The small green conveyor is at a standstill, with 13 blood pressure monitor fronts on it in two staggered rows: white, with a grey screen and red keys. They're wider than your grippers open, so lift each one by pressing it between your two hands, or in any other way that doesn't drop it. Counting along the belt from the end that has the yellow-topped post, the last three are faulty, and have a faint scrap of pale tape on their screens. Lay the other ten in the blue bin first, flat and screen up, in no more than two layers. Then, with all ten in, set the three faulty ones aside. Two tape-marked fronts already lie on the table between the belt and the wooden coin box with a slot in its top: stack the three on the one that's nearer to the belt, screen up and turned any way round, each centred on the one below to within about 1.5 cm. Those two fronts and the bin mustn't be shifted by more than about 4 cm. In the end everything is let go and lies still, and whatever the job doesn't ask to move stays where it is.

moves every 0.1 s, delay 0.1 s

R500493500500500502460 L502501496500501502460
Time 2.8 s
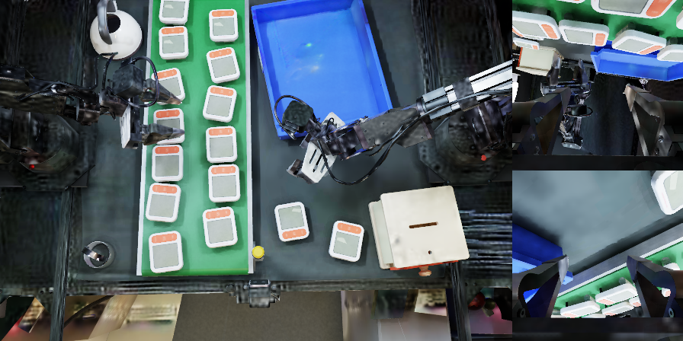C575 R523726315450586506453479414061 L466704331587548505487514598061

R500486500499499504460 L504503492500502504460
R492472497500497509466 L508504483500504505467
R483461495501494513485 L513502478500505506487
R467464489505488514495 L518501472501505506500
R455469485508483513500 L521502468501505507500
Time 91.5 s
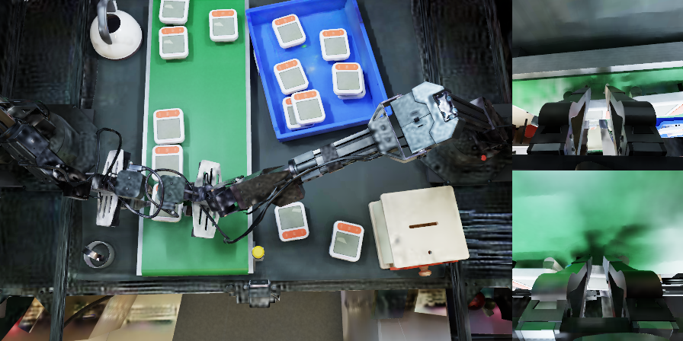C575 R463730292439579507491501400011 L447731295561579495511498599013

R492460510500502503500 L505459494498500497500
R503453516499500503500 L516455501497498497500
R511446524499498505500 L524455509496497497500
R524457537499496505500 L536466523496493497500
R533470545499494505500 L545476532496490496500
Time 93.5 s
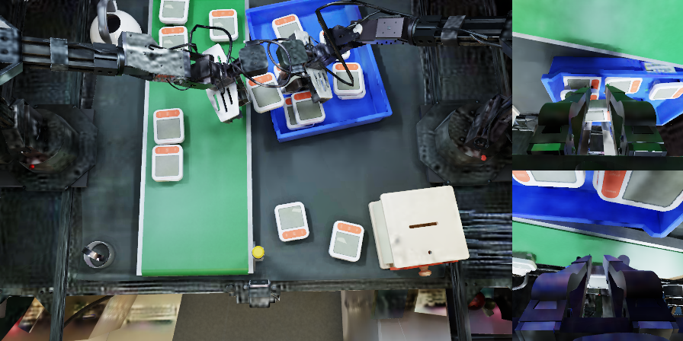C575 R516717354433572482531504405011 L500717349549586515473499596013

R540499537493492507500 L557481546498492500500
R534509530493493507500 L551489540499493499500
R527520523492493505500 L544496534499494499500
R514529508493495503500 L531506521500496497500
R504533498494497502500 L522511511501498495500
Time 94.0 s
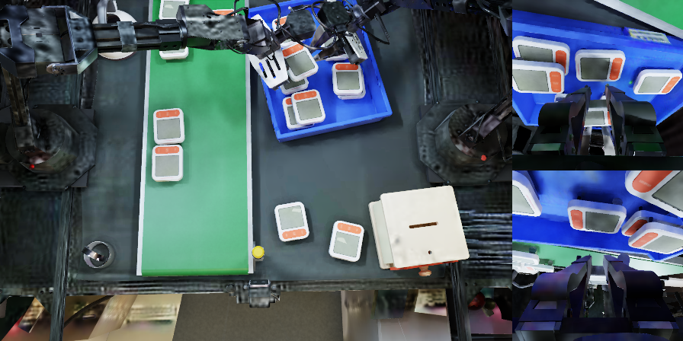C575 R533721373430566472540504409011 L517721366539590517462499592013

R497530492495499502500 L515507506501499493500
R495525489495499501500 L513503503501500493500
R494515488495499501500 L511494503501500493500
R494508487495499501500 L511487503502500493500
R494503487495500501500 L511483502502500494500
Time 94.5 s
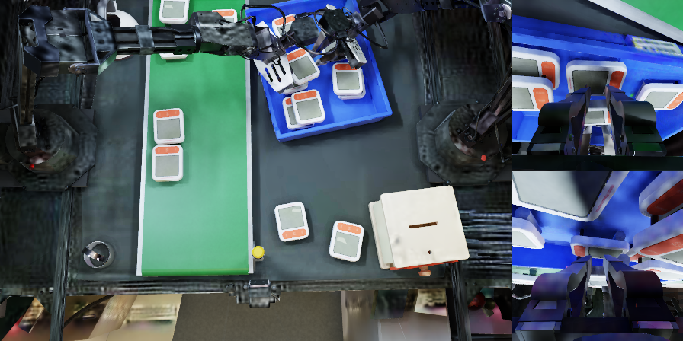C575 R535731375430565471542504409011 L519730368539591517461499592013

R494502487495499501500 L511482501501500494500
R495501486495499501500 L511480501501501493500
R495501485495499501500 L511481501501501494500
R494501486496499501500 L512480501502501493500
R495500487496499501500 L511480501502500493500
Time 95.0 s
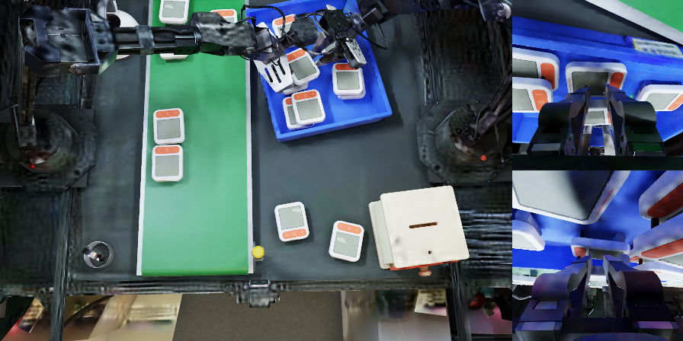C575 R535731375430565471541504409011 L519731368539591517461499592013

R494500487496498501500 L511480501501500494500
R494500486496498501500 L511481500501500494500
R494500486496498501500 L511480500501500493500
R493502487496499501500 L508485502501501494500
R492503488496499501500 L505489503501502494500
R492506489496499501500 L505491503501501494500
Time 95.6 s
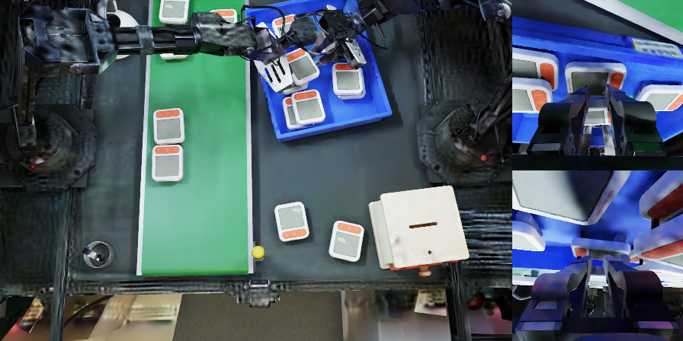C575 R535732375430565472540503408011 L519731368539590517461499592013

R494507489496499501500 L505492501501501495500
R500505494497500500500 L501493498501500497500
R505502499498501499500 L496493496500500500500
R507495503498498499500 L496486495500497499500
R508487505497494499500 L498477496500494498500
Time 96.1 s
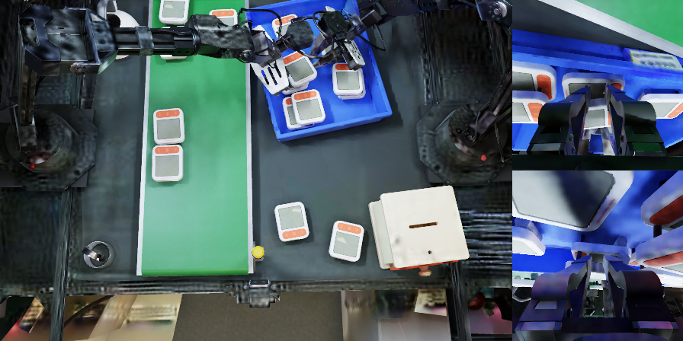C575 R535733375430566471541503409011 L517734368538591517461499592013

R506475505497496500500 L500462496501496496500
R504467502 L499450494501498496500
R496464493499500500500 L491444489501501495500
R489463486499502500500 L484443483502503494500
R474473473500504499500 L470454472502506492500
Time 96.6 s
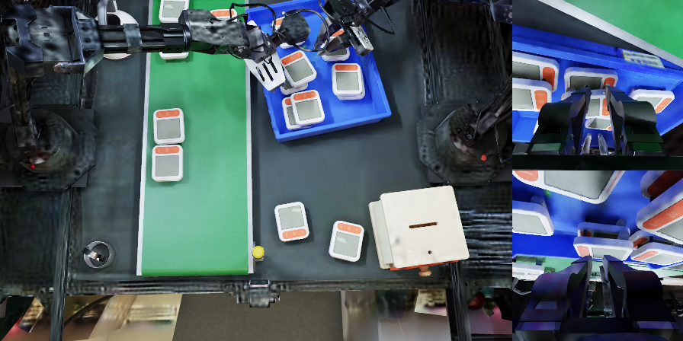C575 R536721377432566469542501409011 L511724366536592519456499590013

R462484462501505498500 L458467464502508492500
R453494451501507497500 L448479458502510492500
R450499446499508496500 L443484456502511491500
R448502444499509496500 L440488454502512491500
R448502445500509496500 L440489455502511491500
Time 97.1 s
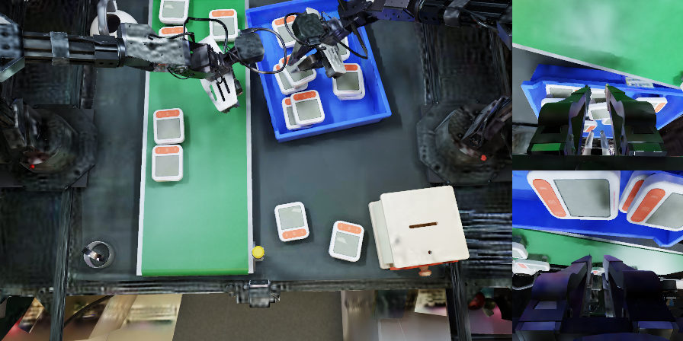C575 R519717361432570478532502405011 L490719351543589516466500594013

R446500447501509496500 L439492455502511492500
R447503448501508495500 L439494456502511492500
R450504452501507496500 L443495460501511492500
R454504454502506496500 L448496463501510493500
R456503457502506496500 L451497466501509494500
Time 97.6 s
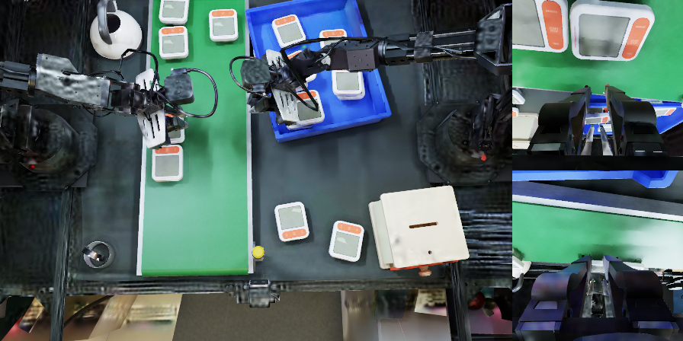C575 R495716337434574489515500401011 L461717331553584510482500598013

R457503457503505496500 L451498466501509494500
R456504457503505497500 L451501466501510495496
R455505456503505496500 L451503466501511495500
R459512463502503497500 L464509472501510496500
R463517470502502497500 L477515479502508496500
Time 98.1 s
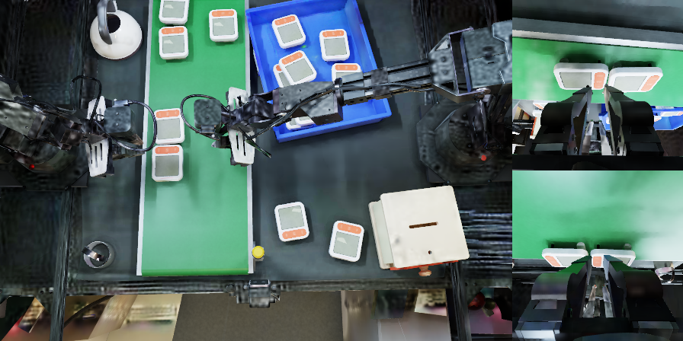C575 R476718319437578497505500400011 L440719316560580503493501600010

R472523483 L496521490502504497500
R479526492 L509524495502504498500
R485524497 L513523499
R487519497 L513520501
R490513497 L509515499
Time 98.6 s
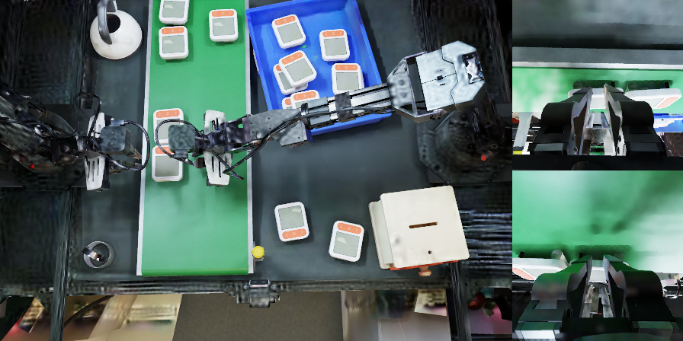C575 R467728315439579499504502400011 L442728314562578503496500600010

R492510498 L507512499
R495506498 L504507499
R496501498 L502503499
R498499497
R498499497
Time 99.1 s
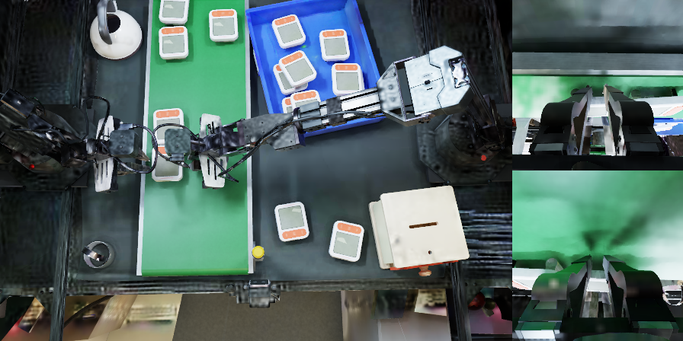C575 R466731315439579499504502400011 L444731314562578503497499600010

R499499497
R499498498
R499499498
R499499498
hold
R500501498
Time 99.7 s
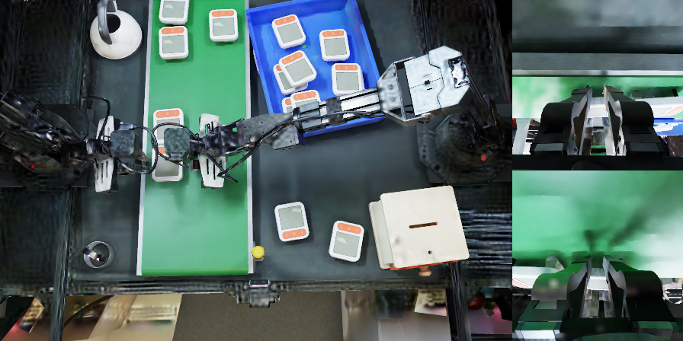C575 R465731315439579499504501400011 L444731314562578502497499600010

hold
hold
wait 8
L508500500
R498500500 L516500499
L518499499
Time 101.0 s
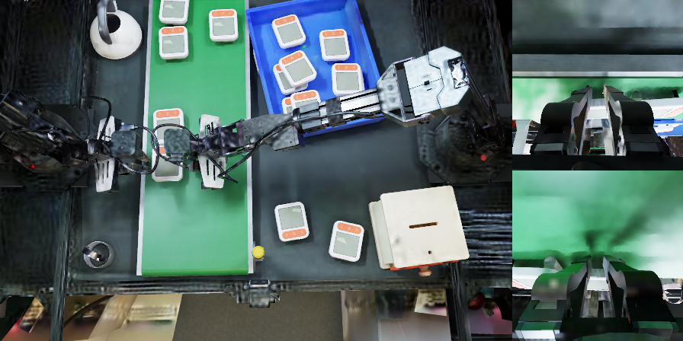C575 R465731314439579498504501400010 L445732314561579503497498600010

L516496498
L512495497
L509495497
R498498500500500501500 L508494497
R496495501500500502500 L508492497
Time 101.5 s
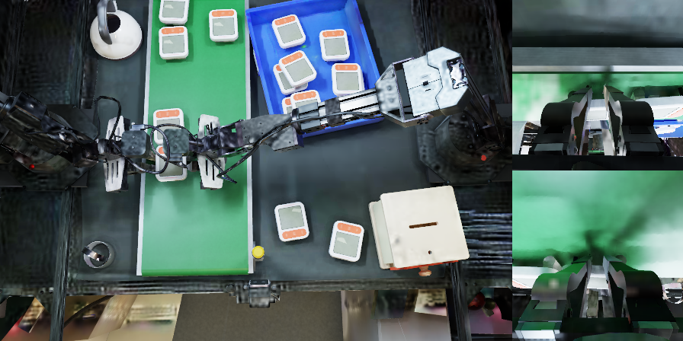C575 R465731314438579498504501400011 L448732314561579503497498600010

R494488500500500504500 L507486496499500497500
R492482501500500505500 L505481495499501496500
R492471501500500504500 L505470495498501496500
R494460501500500504500 L506461495498501496500
R502454506500500503500 L515455500497500496500
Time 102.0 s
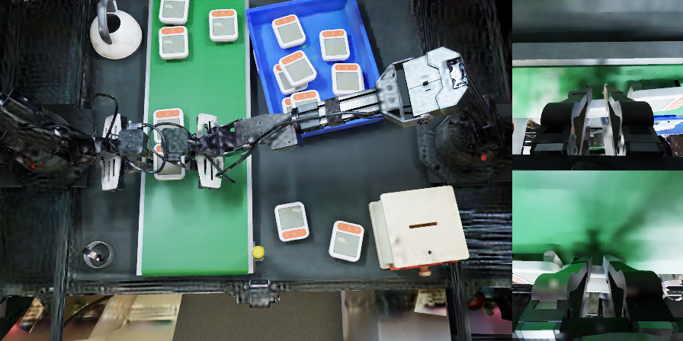C575 R464728315438579499503501400011 L447727315561579503499497600010

R509449511500500504500 L522454505497499496500
R519458519500501504500 L532464515497498496500
R526468526499501505500 L540472522497498495500
R533477532500501505500 L548479529497498494500
R538484534500502505500 L553481533497498494500
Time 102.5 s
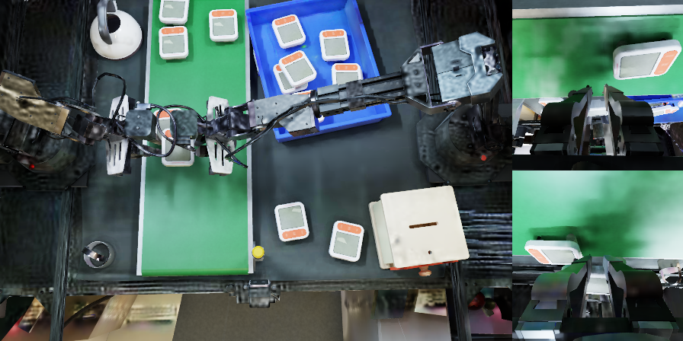C575 R473718322438579499504501400011 L456717322561580502501497600010

R543487537500502504500 L558482536498498493500
R546489539500502504500 L561482539498498493500
R550491542500502503500 L565482541498498493500
R553493544499503502500 L567482543497498492500
R554494544499503501500 L568482543498499491500
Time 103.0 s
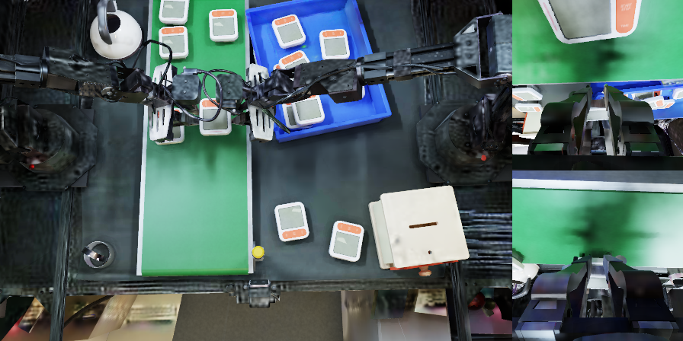C575 R494716339438578500503502400011 L477717339561580500503498600010

R555497545499504500500 L568481543498499491500
R555498544499504499500 L569480542498499491500
R556499543498504497500 L569479540499500491500
R556500543498504496500 L570478539499501490500
R556501542498503496500 L570477537500502489500
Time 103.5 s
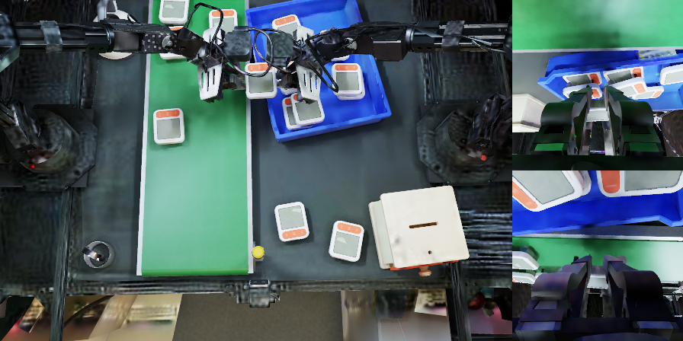C575 R516716357441581502501503400011 L499718357564577498502500600010

R556501541498503495500 L571476535500502488500
R555502540498503495500 L571474533500502488500
R554504539497503494500 L571473531500503487500
R554504539497503494500 L571471529500504486500
R548512534497503494500 L566477523500504487500
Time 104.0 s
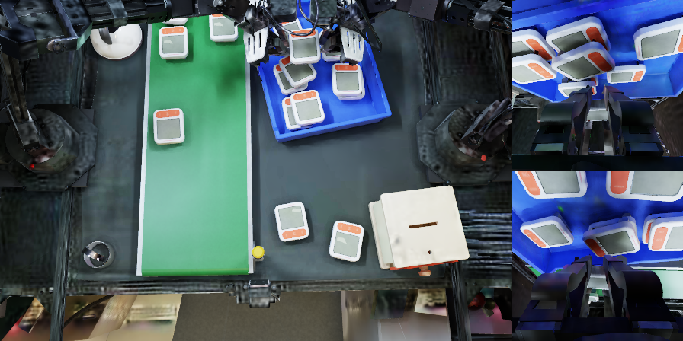C575 R543716380449586504498503400010 L526719380570571497504501600010

R542519529497502494500 L561481517500504487500
R527532517497501496500 L545493504501504490500
R514541506497501497500 L532500493501504491500
R504539499497501499500 L522498486502503492500
R501533496 L519491486501502492500
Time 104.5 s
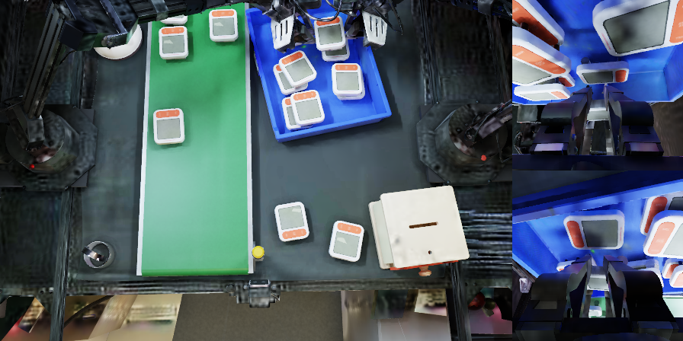C575 R554725389454589504497504400010 L537729388573568495506502600010

R499521496 L518480484501502492500
R498512495 L517476481501503493500
R498507494 L516473480501503494500
R498506494 L517472479500503494500
R498506494 L517471479500503494500
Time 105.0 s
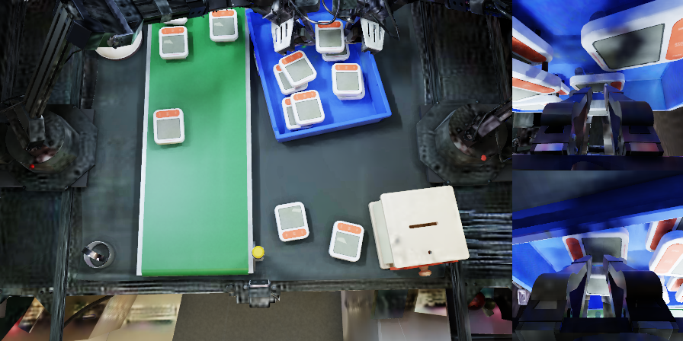C575 R555730389455589505497503400010 L538732390574567496505501600010

R498506494 L517471479500503494500
R498506494 L517471479501503494500
R498505495 L517471479501503494500
R497508496498499500500 L515472480501501494500
R496511496498497500500 L514473481501499494500
R497512496497498500500 L513474483501500494500
R498512496 L512475485501501494500
R504508498498501499500 L507474492501501495500
R510504499 L503475498501500496500
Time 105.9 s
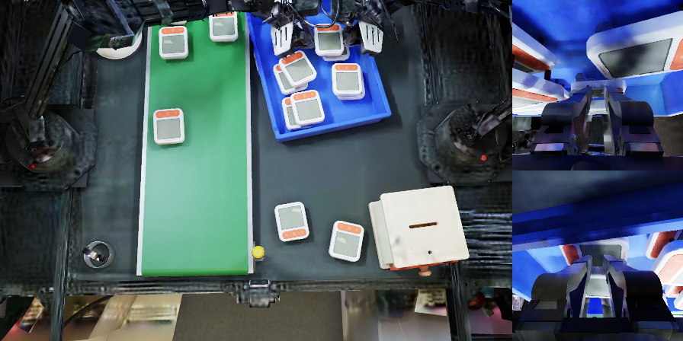C575 R554733389455589503499503400010 L537734389574567497503501600010

R509495500498499498500 L497469498501498496500
R507487502498496498500 L493461498502496495500
R506476501499497499500 L495449499502496495500
R507471500 L500440499502498494500
R501467496499500501500 L493437494502500495500
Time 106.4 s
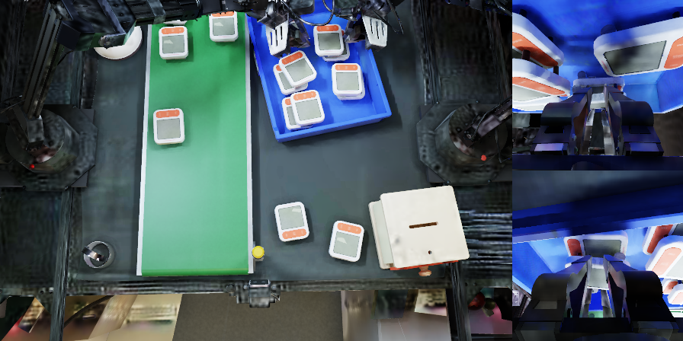C575 R556728390457590500503502400010 L534731389574568500499502600010

R495465491 L484436490502500496500
R478475482499500502500 L468447480502500498500
R463486473499498503500 L456459474502500498500
R450496466499497504500 L446472467502499499500
R444498465499498504500 L441478464502499500500
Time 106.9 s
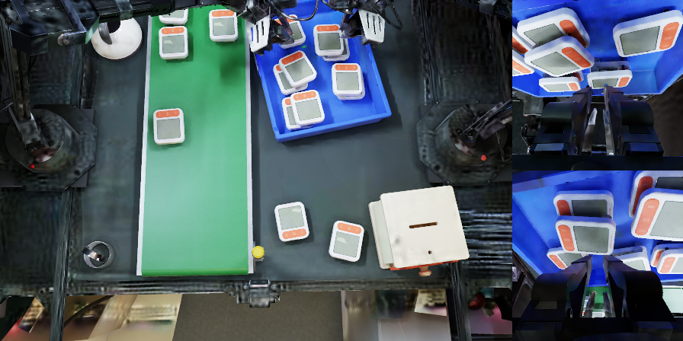C575 R548717384454589500503502400010 L521719382572570500498502600010

R442501465499499504500 L438482461502499500500
R442504464499498504500 L437484460502499501500
R443505465499498504500 L436487459501499501500
R443504465499498503500 L436488461501499501500
R443504466499499503500 L436492460501499501500
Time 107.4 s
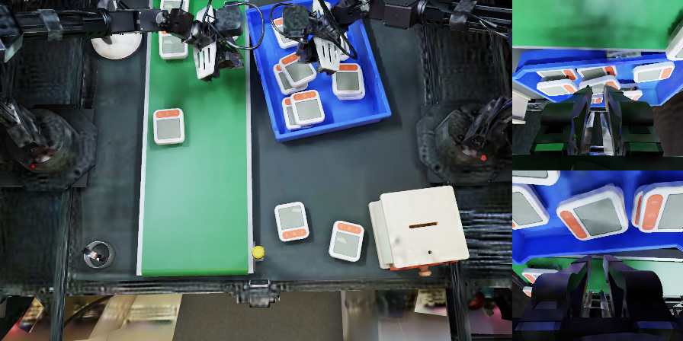C575 R520716366448585498505501400010 L489717364567574502496501600010

R442504466500499503500 L436493461501499502500
R442504465500498503500 L436495460501500502500
R442504465500498504500 L436497461501500502500
R442504466500498504500 L435499462501501503500
R442504467500499504500 L435500461501501503500
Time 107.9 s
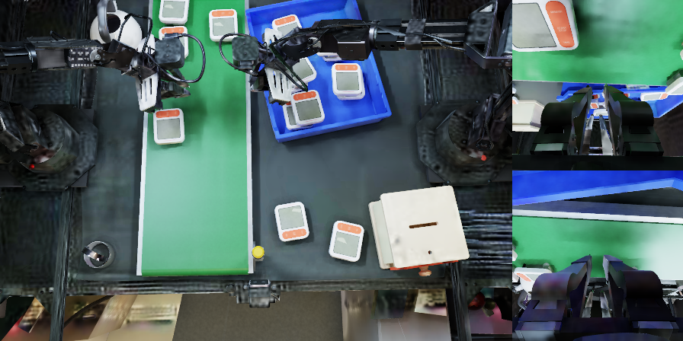C575 R495716350443582497507501400010 L461717348563578504492501600010

R444504469500498503500 L438503463501501503504
R447504469500498503500 L442505466502501503500
R455510476 L459512474501502503500
R461516482500499502500 L474517480502502503500
R472522490 L493521490
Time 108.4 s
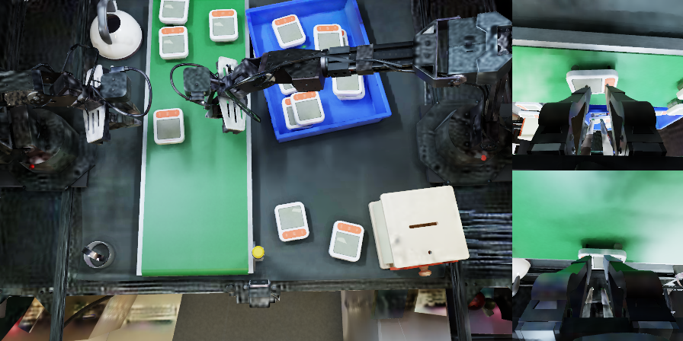C575 R474719338439579495509501400010 L440719335559581505490501600013

R479524497 L507523495501503500500
R485522500 L512522500
R488519500 L512519500
R490514500 L510515500
R492512499 L509513499
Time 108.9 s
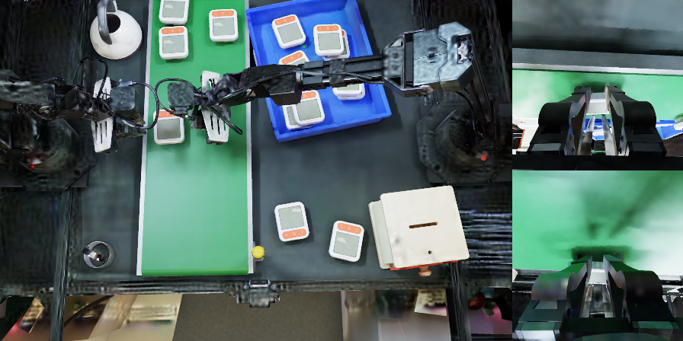C575 R466729336439579495509501400010 L442729334558581505492500600013

R495507499 L506508499
R497503499 L503504498
L501500498
L501500498
hold
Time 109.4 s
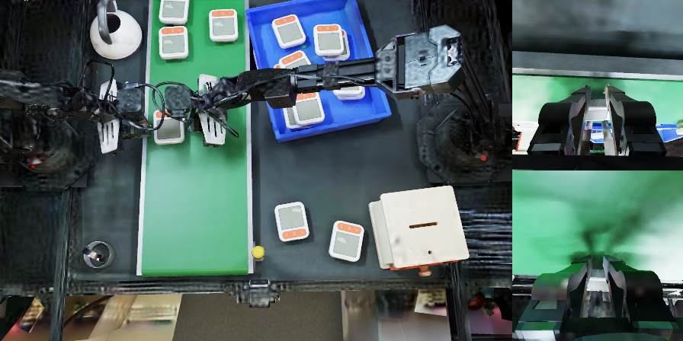C575 R465731336439579495509501400010 L443731334558581505491500600013

hold
hold
hold
hold
hold
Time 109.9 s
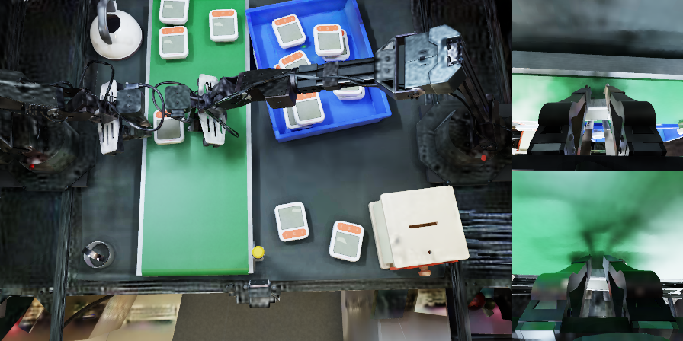C575 R465731336439579495509501400010 L443731334559581505492500600013

L507499501
L514499501
L517497502
L516495501
L515494501
L514494501
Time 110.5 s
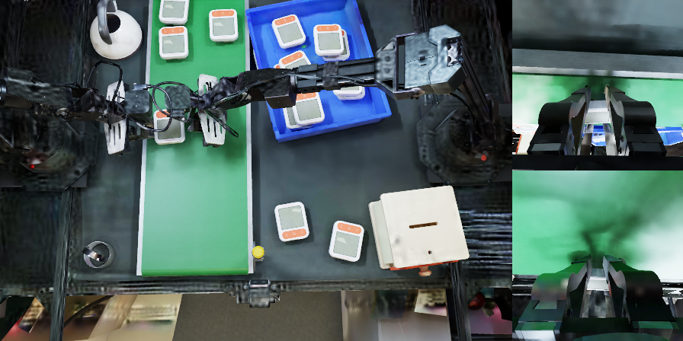C575 R465731336439579495509501400010 L447733334557582504493500600013

R498497499501500501500 L514492502501499496500
R495495497500500502500 L513489502501499495500
R494487497500500503500 L509481501501500494500
R491478495500500504500 L507473502501500493500
R493465495500500504500 L507461502500499494500
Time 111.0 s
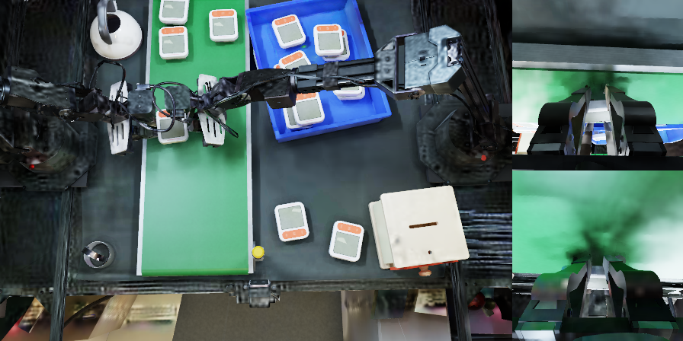C575 R464730335438578495510501400010 L447731334558581505493499600013

R496455498500500503500 L509452502500499495500
R508451509500498504500 L522452513500497495500
R518453518500497504500 L532457523501496496500
R532466531500497505500 L545467536501494496500
R540477536500496505500 L554474541501493495500
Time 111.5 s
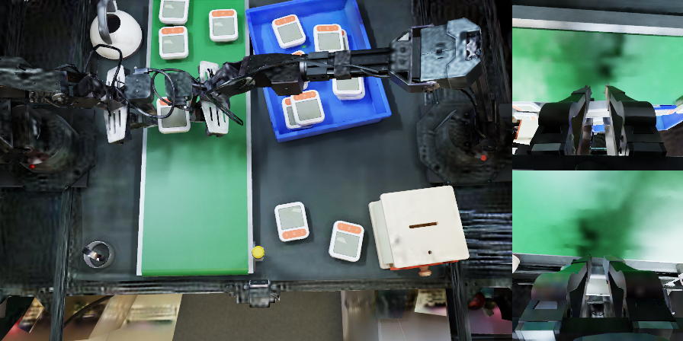C575 R470719341438578493513502401010 L453718339558582506491499600013

R544485539499496504500 L559480545500492495500
R546489539498496504500 L561482546501493495500
R547491539497496503500 L562481547501493494500
R547492537497496503500 L563480547501493494500
R547493536497496503500 L563479547502493493500
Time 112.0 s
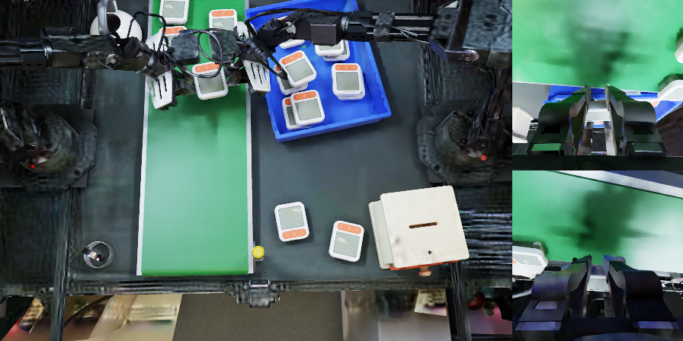C575 R488717359437577489522503402010 L472717355556582510483500598013

R546495535497496503500 L563479546502494493500
R545495534497495503500 L563478546502494493500
R544495534496495503500 L563477545502494494500
R544495534496494503500 L563476545502494494500
R543496532496494503500 L563474544502494494500
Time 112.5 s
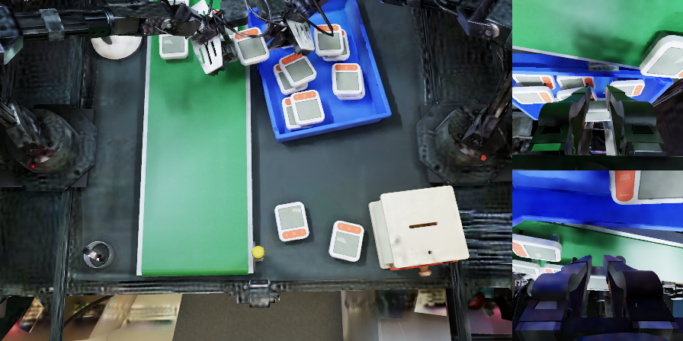C575 R512717382437576482530503405010 L496718377554583515473500596013

R540498530496494503500 L560476543503495494500
R537502528496494503500 L559477540503495494500
R526511519496494502500 L548485532503496493500
R516518512495495502500 L537491526503497493500
R503520501496497502500 L525493516503498493500
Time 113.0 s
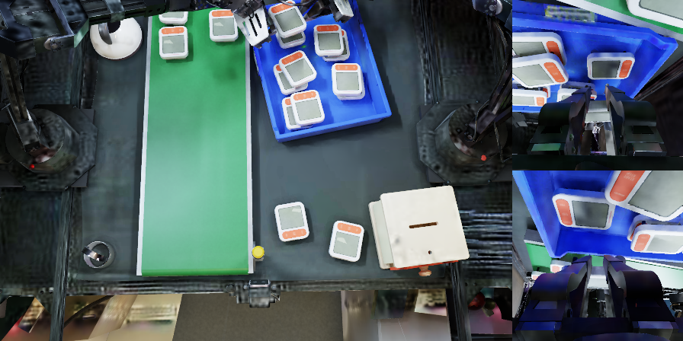C575 R530720398438575478537503407010 L514721391553583519467500594013

R496519495496498502500 L517492510503498494500
R493512491497498502500 L513484507503499493500
R492506488496499501500 L513477504503499493500
R492504486496499501500 L513473503502500493500
R491502486496498501500 L512474502502500493500
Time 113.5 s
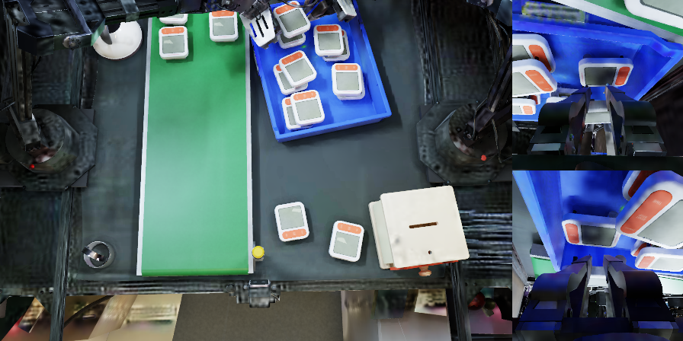C575 R531724400437575478537504407010 L516726393553583520465500594013

R491502486496498501500 L512473502503500493500
R491502486496498501500 L512472502503500493500
R491502486496498501500 L512473502503500494500
R491502486496498501500 L512472502503500493500
R491501486496498501500 L512473502503500493500
R492502489496498501500 L513474505503500494500
R493504492496498501500 L514474508503500493500
R492510492496498501500 L513481507503500493500
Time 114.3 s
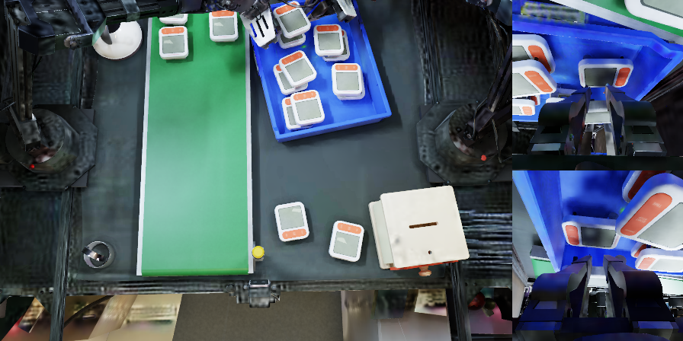C575 R531725401438575478537503407010 L516727394553583519466500594013

R491515490496498501500 L513485506503500493500
R491517490497498502500 L512488506503499493500
R490518488497498502500 L511489505503499493500
R492517487496499501500 L510489502503500494500
R494516487496499500500 L510489500502500494500
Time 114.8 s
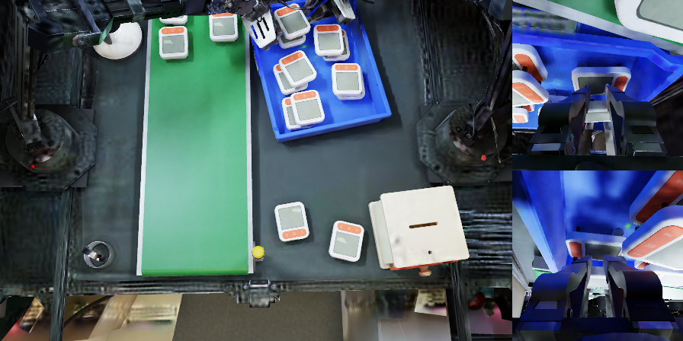C575 R532731402437575478537504407010 L516732396553582520465500594013

R501510493497500500500 L504487499501500496500
R510505499497501499500 L499488498500500498500
R510495501497499499500 L497480497501498499500
R511488502498496499500 L496472497501495498500
R509477503498496499500 L497458497502496497500
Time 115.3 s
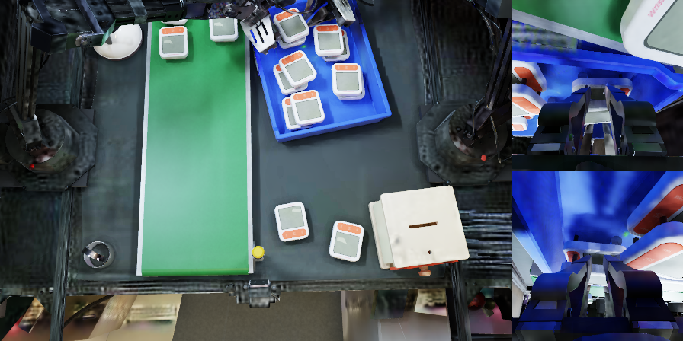C575 R533732402439575476539502408010 L515734394551584520462501593013

R508468502 L497446498503498496500
R499462500499501501500 L487442498503500496500
R490460498500503501500 L477440497502502496500
R473470494500505501500 L459453496502504497500
R458481489500506501500 L445466498501505497500
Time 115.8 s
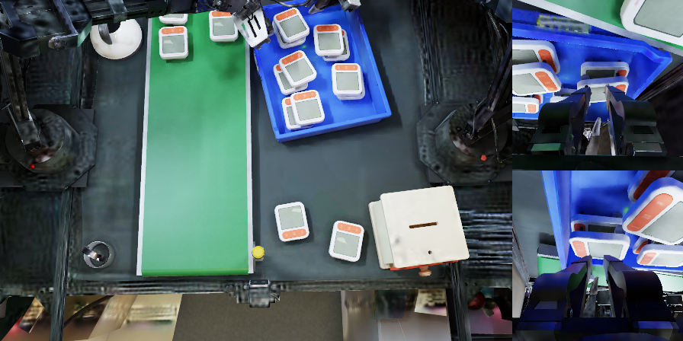C575 R531719404438575477536501407010 L508720390552583519466499594013

R444490485500507501500 L431478501501506497500
R439494485500508501500 L426482500500506496500
R437500484499509500500 L423486498500506497500
R436502484499509500500 L423488496499506497500
R436503484499509500500 L424490495499506497500
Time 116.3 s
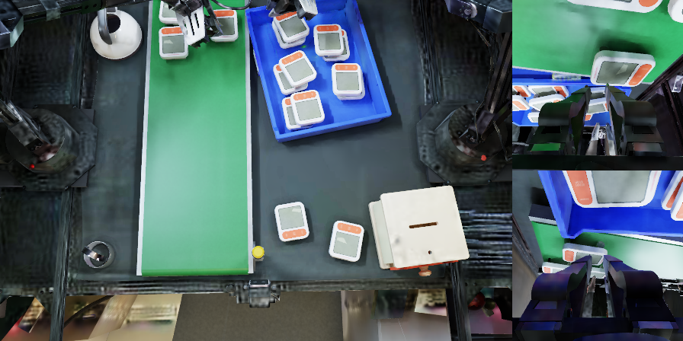C575 R504716397435575486524502403010 L476718388554584512480499598013

R436502484499509500500 L423492494499506498500
R439503486499508499500 L427495494499506498500
R441503487500508499500 L431497493499506498500
R450510489500506500500 L447503495499504498500
R456514491501505500500 L462508495499503499500
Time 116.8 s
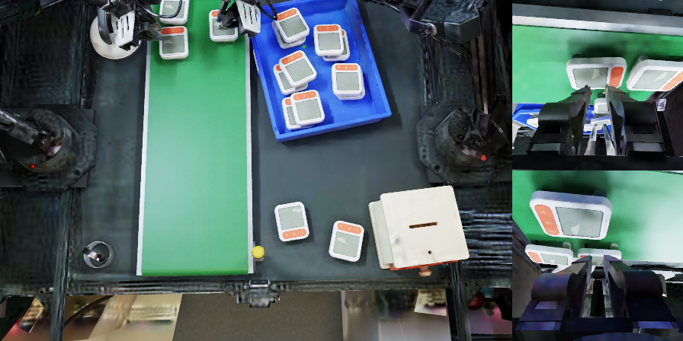C575 R480717390434575493512501401010 L447719386555583505491499600013

R469521496501503500500 L484515497
R478524499 L500519498
R486522501 L508519499
R489519502 L509517499
R491515502 L508512499
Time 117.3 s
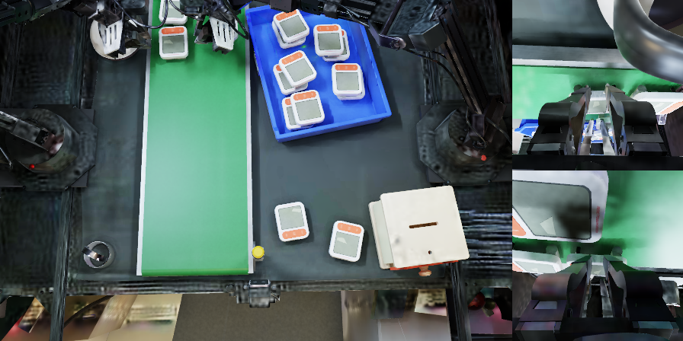C575 R467727388434575496509502400010 L443728386555583504494500600013

R492512501 L507510499
R495507500 L504505498
R498503499 L502500498
L501497499
L502496499
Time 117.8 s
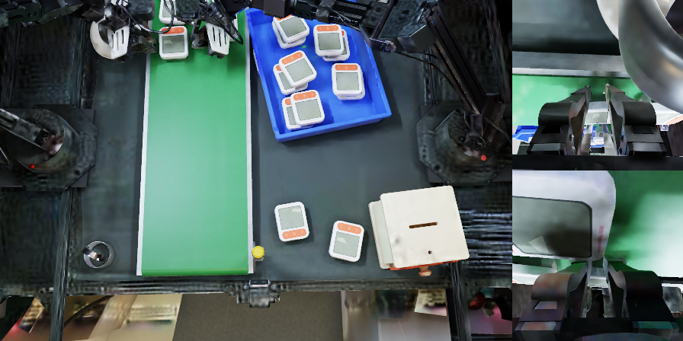C575 R465731388433575496509502400010 L444732386555583504493500600013

L501497498
L502496499
L501497499
L501497499
L501497500
L500498499
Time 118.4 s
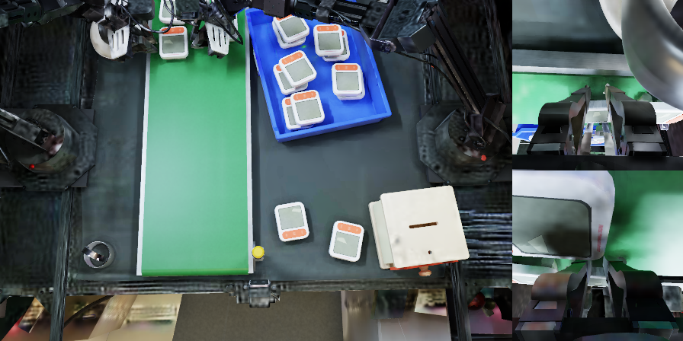C575 R465731388433574496509502400010 L444731386556583504493500600013

hold
hold
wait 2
L506501500
R500498501 L512501501
L514500501
